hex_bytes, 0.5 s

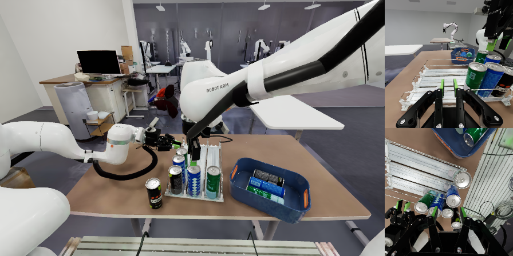R -4 384 478, -4 100 1, 16 2 -99, 67. L -75 459 673, 97 17 -15, -15 -1 -99, 26. Camera 569, 0 47 88, 100 1 0

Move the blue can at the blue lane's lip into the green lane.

82587E7F47E97BCA0035A800800800800800800B46
